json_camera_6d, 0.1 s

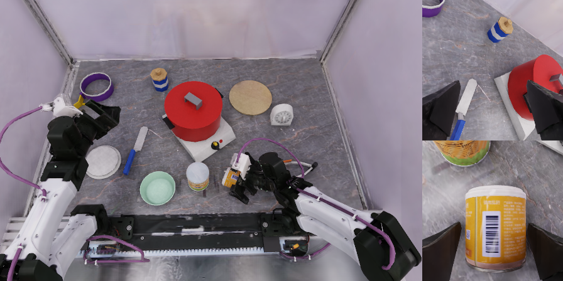R 90 144 915, -75 -1 67, 41 -80 44, 87. L -328 -80 816, 3 -74 68, 81 -38 -45, 87. Camera 903, 1 -47 -88
{"right": {"position": [0.090, 0.144, 0.915], "rotation": [-0.529, -0.595, -0.605, 0.405, -0.803, 0.436], "gripper": 0.087}, "left": {"position": [-0.328, -0.080, 0.816], "rotation": [-0.587, -0.561, -0.584, 0.809, -0.378, -0.450], "gripper": 0.087}}

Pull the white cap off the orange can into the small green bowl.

{"right": {"position": [0.090, 0.144, 0.915], "rotation": [-0.529, -0.595, -0.605, 0.405, -0.803, 0.436], "gripper": 0.047}, "left": {"position": [-0.328, -0.080, 0.816], "rotation": [-0.586, -0.561, -0.585, 0.809, -0.378, -0.450], "gripper": 0.087}}
